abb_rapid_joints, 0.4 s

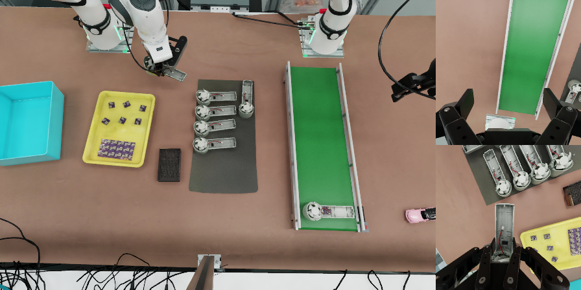R joints 38 -8 11 -144 4 131 -22, 276 -195 170, -7 -2 -100, 93 -37 -6, 42. L joints -2 2 -1 -87 3 86 -11, 551 508 466, -4 5 -100, 12 -99 -6, 88. Camera 885 23 1039, -32 0 -95, -2 100 1
T_ROB_R: MoveAbsJ [38.4,-7.9,10.7,-143.9,3.9,131.2,-22.3], vmax, fine, tool0;
T_ROB_R: g_MoveTo 42.4;
T_ROB_L: MoveAbsJ [-1.6,2.2,-0.5,-87.1,2.7,85.9,-10.7], vmax, fine, tool0;
T_ROB_L: g_MoveTo 88.4;

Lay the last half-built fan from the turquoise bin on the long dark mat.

T_ROB_R: MoveAbsJ [44.4,12.9,16.4,-122.3,4.4,128.1,-33.5], vmax, fine, tool0;
T_ROB_R: g_MoveTo 2.6;
T_ROB_L: g_MoveTo 88.6;
